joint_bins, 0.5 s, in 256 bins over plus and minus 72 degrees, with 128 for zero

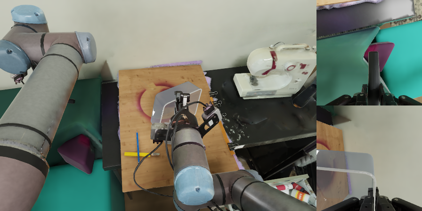R joints 87 -79 139 -228 -95 96, 559 -128 295, 96 -14 -23, 21 -11 97, 4. L joints 83 -57 67 -94 -81 -83, 704 308 196, -9 18 -98, -97 23 13, 21. Camera 189 5 785, 57 -10 -82, -17 -99 1

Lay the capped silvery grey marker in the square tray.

133 129 106 178 132 67 0 128 128 128 128 128 128 0
